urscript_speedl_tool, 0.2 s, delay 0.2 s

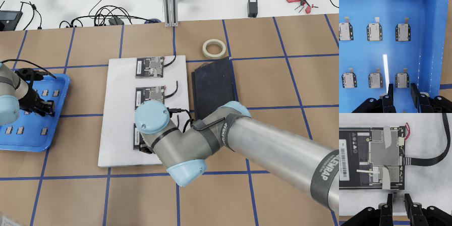R -61 740 191, 0 100 -1, 100 0 5, 24. L -520 760 356, 0 100 0, 100 0 -3, 34. Camera 778, -4 91 42, 100 5 0

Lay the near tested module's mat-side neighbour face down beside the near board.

speedl(in_tool([0.000, 0.000, 0.000, 0.00, 0.00, 0.00]), a=5) # right
rq_move(155) # right
speedl(in_tool([0.001, -0.002, -0.002, 0.00, 0.00, 0.00]), a=5) # left
rq_move(255) # left
